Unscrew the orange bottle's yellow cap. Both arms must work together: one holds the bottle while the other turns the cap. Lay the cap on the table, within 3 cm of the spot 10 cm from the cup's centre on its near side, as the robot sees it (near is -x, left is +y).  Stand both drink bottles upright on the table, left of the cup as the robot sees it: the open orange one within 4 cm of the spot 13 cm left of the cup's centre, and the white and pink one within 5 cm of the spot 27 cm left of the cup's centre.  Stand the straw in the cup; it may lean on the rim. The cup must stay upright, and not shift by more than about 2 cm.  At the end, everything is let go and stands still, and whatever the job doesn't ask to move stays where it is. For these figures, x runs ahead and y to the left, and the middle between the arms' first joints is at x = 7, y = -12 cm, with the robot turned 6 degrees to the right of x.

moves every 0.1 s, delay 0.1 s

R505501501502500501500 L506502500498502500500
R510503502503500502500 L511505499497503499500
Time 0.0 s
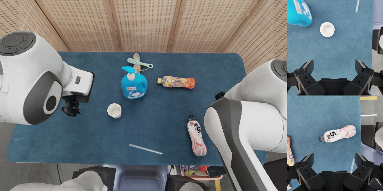C568 R570647287500600497488497401085e556559172 L445642304500600503488503401085e432560185

R521505504503500505500 L524510498497507498500
R532508505503500507500 L536515498496510497500
R541511505503500509500 L544519497497513497500
R545513506502499510500 L548522498498514497500
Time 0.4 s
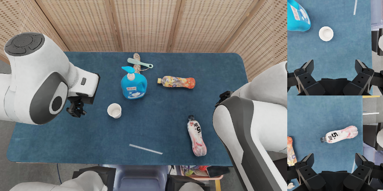C568 R575647288495600500488500401085e557559173 L451643303501600500482501402085e431559186

R545514507501499510500 L549523499498515496500
R545513509501499510500 L548525499498515496500
R544511511501499510500 L547525498498515495500
R542510512501499511500 L547525498498515495500
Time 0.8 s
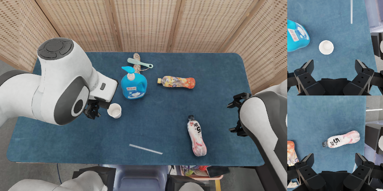C568 R588650288486599502488500401085e560557177 L465648302504600498469499405085e429557191

R535509512501499509500 L547525498498515495500
R528508511500500507500 L547525498499515496500
R517506509500500505500 L548525499498514496500
R508504507500499503500 L548525499498514496500
